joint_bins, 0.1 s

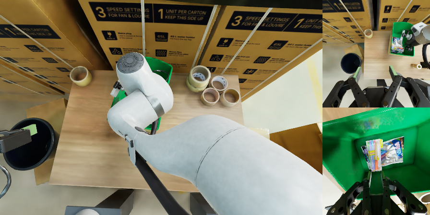R joints 33 26 5 -106 -2 130 -30, 506 79 122, -2 -2 -100, 94 -33 -1, 32. L joints 6 -63 6 -160 1 126 10, 350 366 400, 49 1 -87, 3 -100 0, 86. Camera 293 -1 796, 31 1 -95, 5 -100 0

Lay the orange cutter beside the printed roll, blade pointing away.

128 131 128 128 128 132 128 95 128 128 128 128 128 128 128 255
